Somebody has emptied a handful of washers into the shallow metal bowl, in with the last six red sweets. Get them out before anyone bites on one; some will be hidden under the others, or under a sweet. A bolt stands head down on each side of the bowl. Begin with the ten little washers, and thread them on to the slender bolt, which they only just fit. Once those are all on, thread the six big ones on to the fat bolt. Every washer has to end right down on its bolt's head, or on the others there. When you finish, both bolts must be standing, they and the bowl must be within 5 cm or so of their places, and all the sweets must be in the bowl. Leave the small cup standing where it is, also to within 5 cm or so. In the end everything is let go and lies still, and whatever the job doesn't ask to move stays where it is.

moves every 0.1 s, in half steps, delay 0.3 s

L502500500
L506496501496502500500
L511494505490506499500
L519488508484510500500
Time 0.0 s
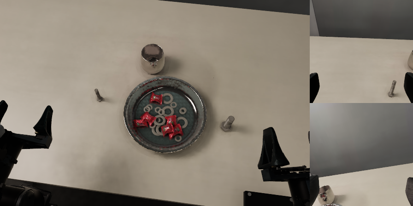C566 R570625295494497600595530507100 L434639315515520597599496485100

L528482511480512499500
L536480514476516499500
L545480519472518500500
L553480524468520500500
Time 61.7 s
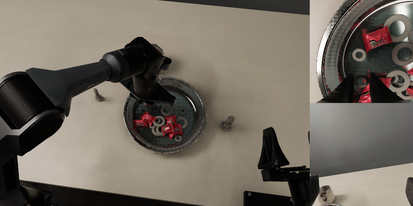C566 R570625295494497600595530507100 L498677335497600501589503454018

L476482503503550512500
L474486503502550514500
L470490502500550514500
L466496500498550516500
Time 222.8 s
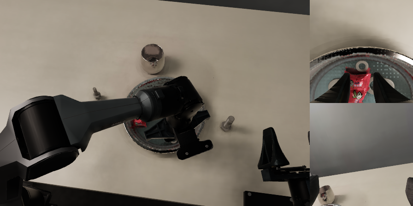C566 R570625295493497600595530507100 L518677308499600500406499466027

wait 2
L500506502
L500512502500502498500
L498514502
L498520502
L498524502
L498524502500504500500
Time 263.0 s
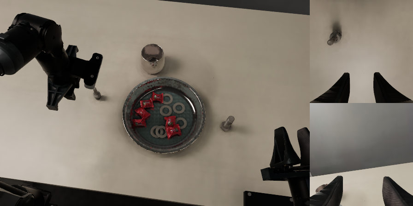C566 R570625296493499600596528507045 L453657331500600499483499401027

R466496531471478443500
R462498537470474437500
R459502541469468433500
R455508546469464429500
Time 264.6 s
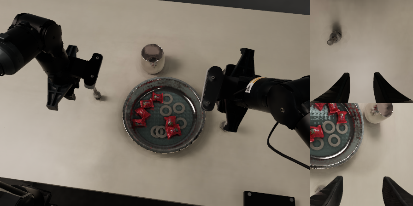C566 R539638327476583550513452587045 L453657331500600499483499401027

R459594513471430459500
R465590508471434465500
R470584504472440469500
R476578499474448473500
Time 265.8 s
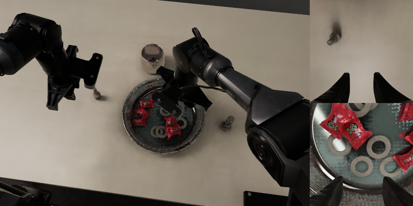C566 R522674334498600502424497565045 L453657331500600499483499401027

R503500494
R503500494
R501500494
R501500496
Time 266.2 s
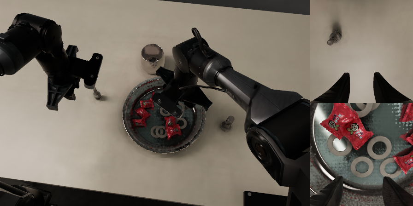C566 R522675334499600502423498564045 L453657331500600499483499401027

hold
hold
hold
R500504500500514500500
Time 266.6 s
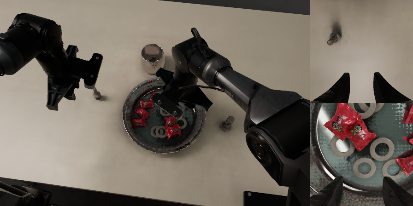C566 R522675334500600500423499563045 L453657331500600499483499401027

R500506502500530500500
R500508502500542500500
R499510504500546500500
R499510504500548502500
R499512506500548502500
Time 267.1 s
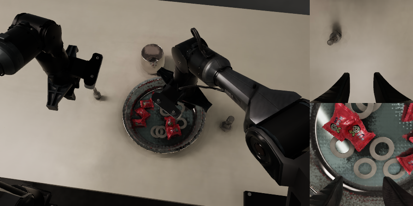C566 R522675334500600500428500569045 L453657331500600499483499401027

R497510508502548502500
R497510508502548502500
R497510508502550504500
R497510508502550504500
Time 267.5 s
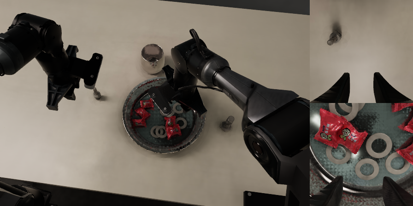C566 R523677333501600499446502584045 L453657331500600499483499401027

R497514508502542504500
R499516506502536502500
R501520506502524502500
R500522504502514502500
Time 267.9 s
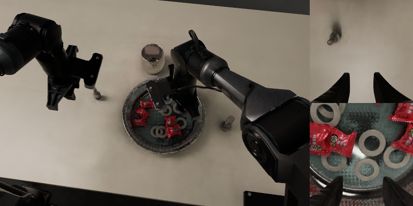C566 R523678334502600499469502595045 L453657331500600499483499401027

R500520502500508502500
R500518502
R500520502
R500518502
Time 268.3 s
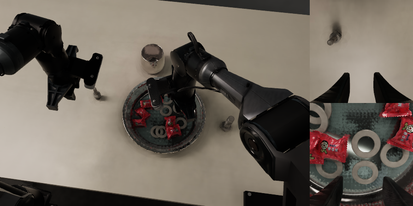C566 R523680334502600499480501598045 L453657331500600499483499401027

R500520502
R500520502
R500518502
R500516502
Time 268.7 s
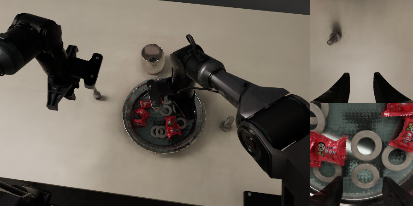C566 R523683334502600499480502598045 L453657331500600499483499401027

R500516502
R498514502
R498514502
R500512502
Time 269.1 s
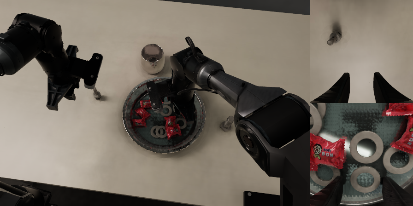C566 R523685334502600499480502598045 L453657331500600499483499401027

R500510502
R500508500
R500508500
R500508500
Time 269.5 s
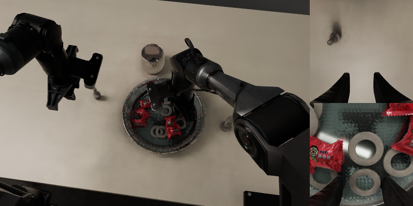C566 R523686335502600499480502598045 L453657331500600499483499401027

R500508500
R500508500
R500506500
R500506500
R500506500
R500506500
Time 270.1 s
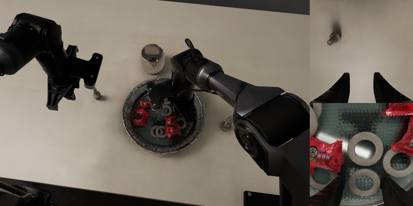C566 R523686335502600499480501598045 L453657331500600499483499401027

R500506500
R502506500500502500494
R502506500500502500494
R502506498498500500494
R501506496
R501506496498500500490
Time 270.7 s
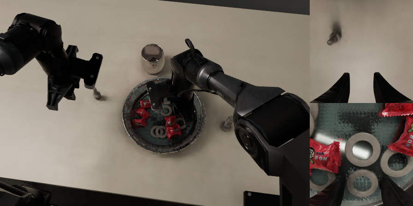C566 R523686335501600500481500598041 L453657331500600499483499401027

R504506498498500500491
R504506498498500500493
R504506498498500498494
R504498498498500498494
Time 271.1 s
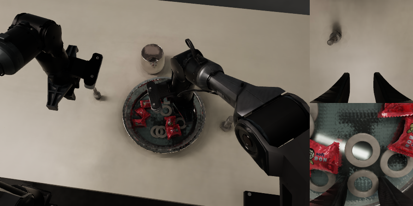C566 R522686335501600500481500598035 L453657331500600499483499401027

R503490496498500498504
R503472496
R504454498
R502456498
R500460502
R499468506
R499472506
R499472506
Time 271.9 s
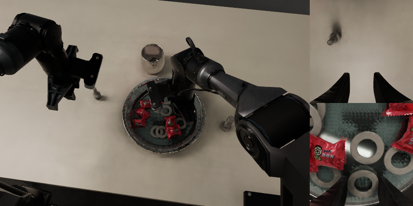C566 R523685334502600498481502598035 L453657331500600499483499401027

R499472506
R499478506
R501486506
R500494502
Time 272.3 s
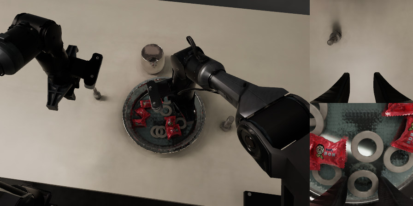C566 R523683334501600499481502598035 L453657331500600499483499401027

hold
hold
hold
R507468495503492496500
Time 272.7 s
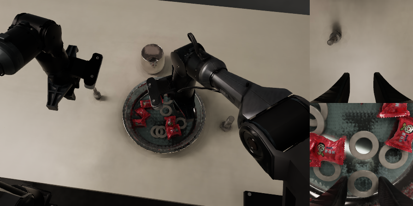C566 R523681335501600500481501598035 L453657331500600499483499401027

R515434490507486489500
R537432473508480485500
R551446459508476483500
R556468451504476483500
R562482446502476482500
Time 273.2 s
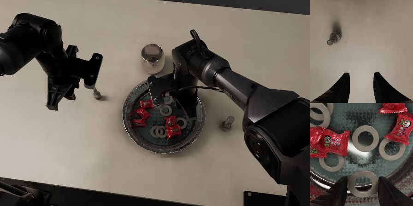C566 R524675334503600502479499598035 L453657331500600499483499401027

R566486445504476481500
R564488448504478481500
R560488452504478483500
R553490459504480485500
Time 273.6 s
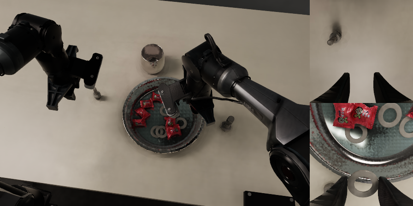C566 R534667327511599506468498595035 L453657331500600499483499401027

R546492464502480488500
R539496471503482490500
R530498478503486492500
R523508491501490496500
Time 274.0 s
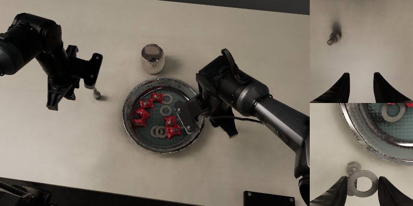C566 R544664319519598508460500592035 L453657331500600499483499401027

R516514502502494498500
R513518508
R511516509
R511518507
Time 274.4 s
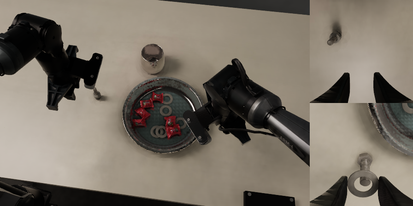C566 R549663315522597510455501589035 L453657331500600499483499401027

R513522506
R515524506
R513522504498496498500
R508520503498496496500
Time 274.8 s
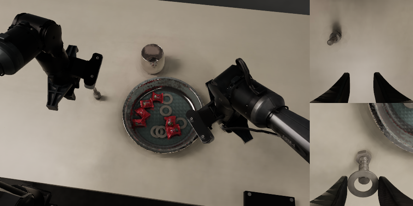C566 R550664317522597512455499589035 L453657331500600499483499401027

R504516501498496496500
R502514500498496498500
R502514500
R502514500
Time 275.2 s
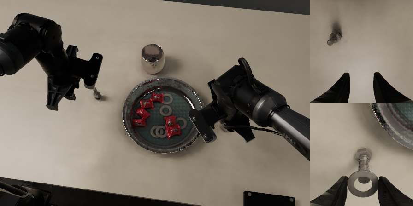C566 R552665318522597512455499589035 L453657331500600499483499401027

R502512498
R502508498
hold
hold
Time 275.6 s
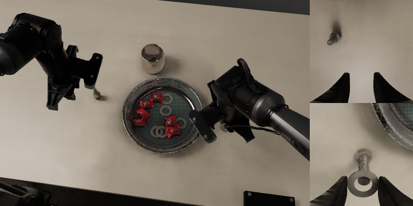C566 R552666318522597512454500589035 L453657331500600499483499401027

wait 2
R500502502
R501502506
R503506508
R505508509
R507508511
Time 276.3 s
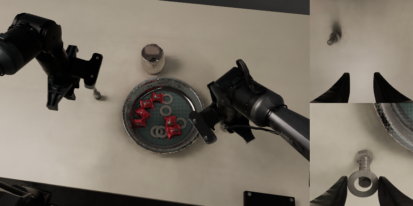C566 R552667317522597511453500588035 L453657331500600499483499401027

R509510511
R509506507
R507506505
R507506505
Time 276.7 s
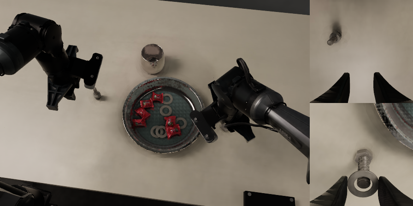C566 R553668319522597511453500588035 L453657331500600499483499401027

R507508505
R509508505
R506508503
R506506503
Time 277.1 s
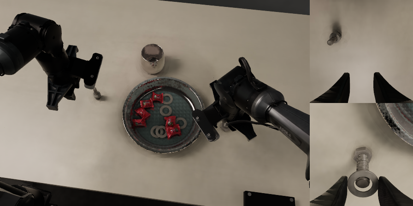C566 R554669320522597511453500588035 L453657331500600499483499401027

R504504503
hold
R500504500
R498506498
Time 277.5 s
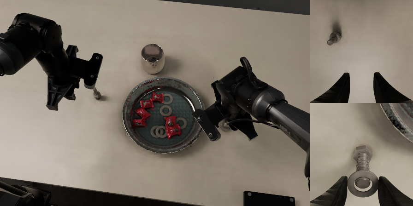C566 R555671320522597511453500588035 L453657331500600499483499401027

R498510498
R498514498
R498510498
R498506498
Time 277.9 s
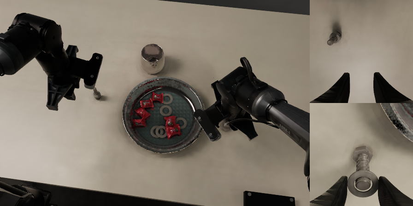C566 R556671320522597511453500588035 L453657331500600499483499401027

hold
hold
hold
hold
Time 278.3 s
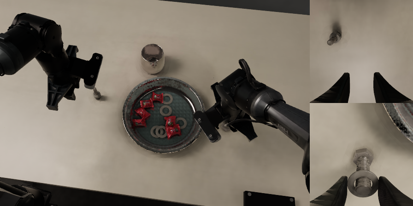C566 R556673320522597511453500588035 L453657331500600499483499401027

hold
hold
R498508500
R498518500
R498528500
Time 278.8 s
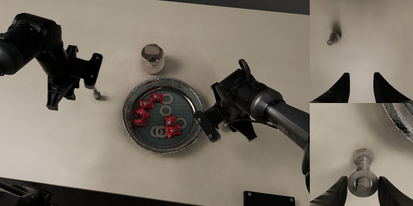C566 R556673320522597511453500588035 L453657331500600499483499401027

R498532500
R498532500
R498530500
R498518502500500500514
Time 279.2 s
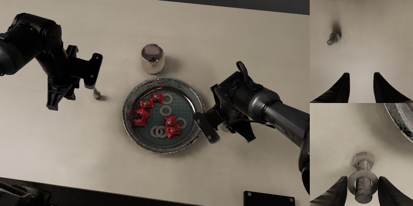C566 R556677320522597511454501589035 L453657331500600499483499401027

R498508502500500500508
hold
hold
hold
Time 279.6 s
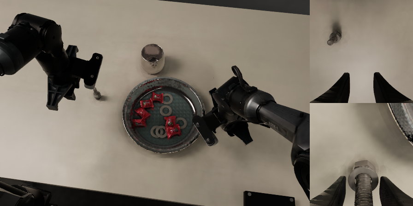C566 R556680320522597511454500589041 L453657331500600499483499401027

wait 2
R489478495
R481456492
R464438484
R449428480500504502500
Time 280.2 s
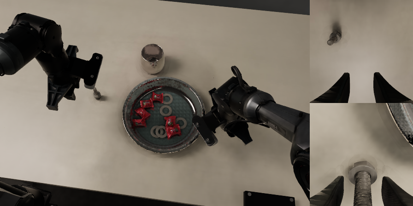C566 R556680320522597511453500588043 L453657331500600499483499401027

R448448486501520508500
R453470496503534512500
R458488505504544514500
R461496511504548514500
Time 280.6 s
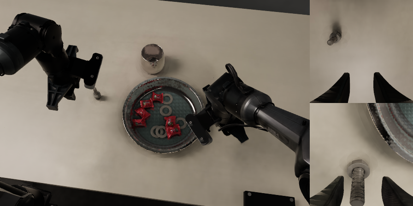C566 R550672319523597512453500588043 L453657331500600499483499401027

R461502511501548512500
R461502511501548512500
R461502511501548512500
R459502511502548514500
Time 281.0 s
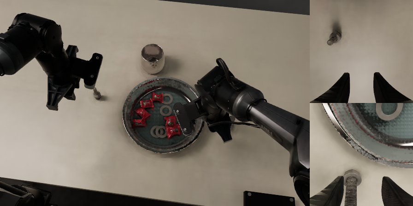C566 R543670321519598511473494596043 L453657331500600499483499401027

R459502511500548514500
R459502511500548512500
R459502511500548512500
R459502511500546512500
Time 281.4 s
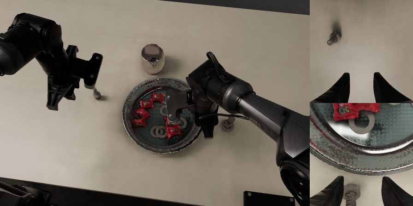C566 R537671323515598509499491600043 L453657331500600499483499401027

R459502513498546512500
R459502513498548512500
R459500513498548512500
R459500511497548510500
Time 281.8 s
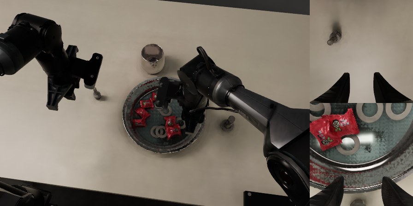C566 R531672326512599507524490597043 L453657331500600499483499401027

R459500511497548510500
R459500511495548511500
R471500508497534508500
R472498505497530506500
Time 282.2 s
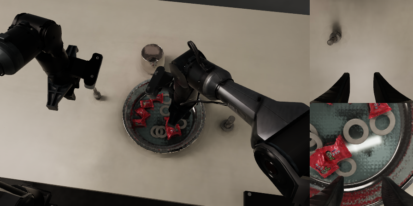C566 R525674329508600505548492587043 L453657331500600499483499401027

R474498505497528506500
R475498507497528506500
R482496502497520506500
R484496502497518504500
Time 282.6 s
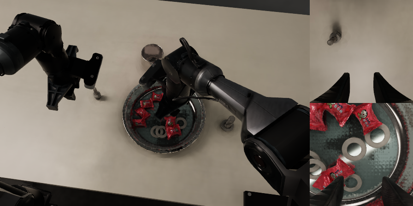C566 R520674331505600503565494576043 L453657331500600499483499401027

R484496502497518504500
R480496504497520504500
R480496502497522506500
R482496502497520506500
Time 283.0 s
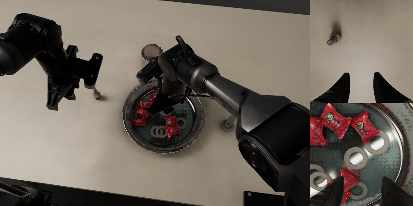C566 R517675332503600502573496568043 L453657331500600499483499401027

R488496500497512504500
R492496499498506502500
R496494499
R496494497
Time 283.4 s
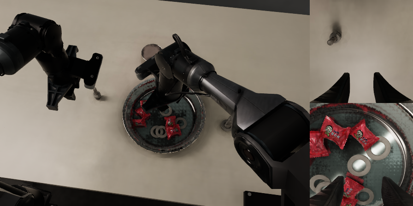C566 R515675333501600501580498560043 L453657331500600499483499401027

R496494499
R498494498
R498494498
R498496498
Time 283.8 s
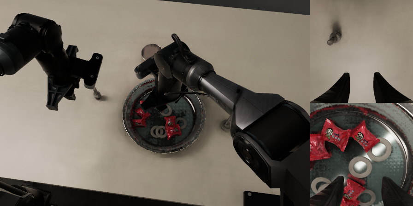C566 R514675333501600501581498559043 L453657331500600499483499401027

hold
hold
hold
hold
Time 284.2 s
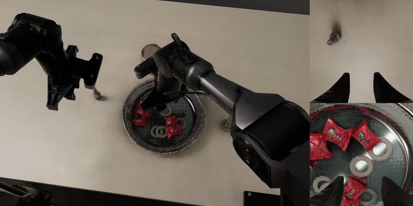C566 R514675332501600500581499559043 L453657331500600499483499401027

R500510500
R500520500
R498530500
R500538498
R500542498
R500542500
R500540500
R498540500
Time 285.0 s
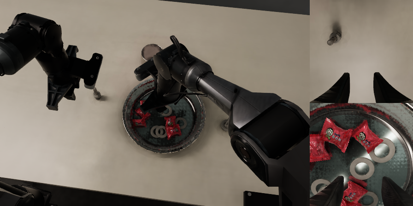C566 R514678332501600500581499559043 L453657331500600499483499401027

R498534500
R500528500
R500522500
R500520498
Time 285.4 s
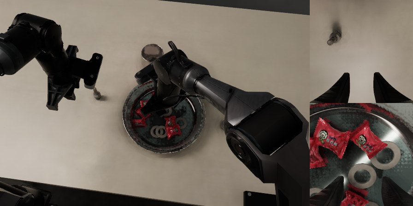C566 R514683332501600500581499559043 L453657331500600499483499401027

R502518498
R502516498
R502512498
R500510498
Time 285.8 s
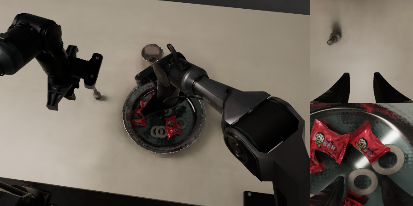C566 R514685332501600500581499559043 L453657331500600499483499401027

R500510498
R502510498
R502508500
R502508500
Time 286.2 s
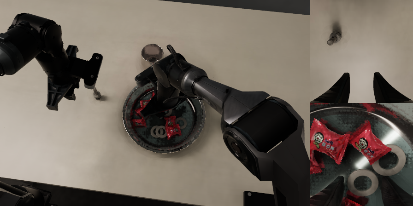C566 R514686332501600500581499559043 L453657331500600499483499401027

R502508500
R502508500500500500494
R500506500500500500494
R502506500
R502506498
R502506498
